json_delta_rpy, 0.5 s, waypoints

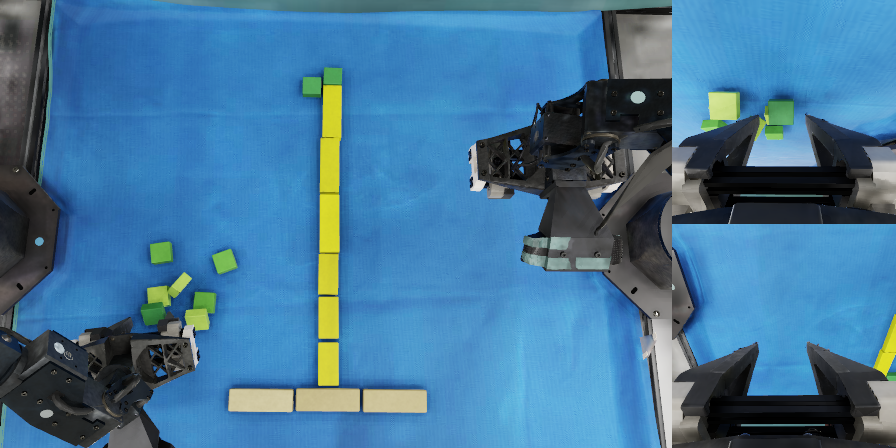R 41 -220 164, 0 -1 -100, 0 100 -1, 47. L -114 237 38, 47 6 -88, -13 99 0, 46. Camera -158 8 801, 23 -2 -97, 0 -100 2

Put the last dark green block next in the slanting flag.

{"right": {"position": {"x": -0.1, "y": 0.1, "z": 0.2}, "grip": 0.71}, "left": {"position": {"x": 9.6, "y": 0.0, "z": -16.8}, "rotation": {"roll": -0.4, "pitch": 0.3, "yaw": 0.0}, "grip": 0.70}}
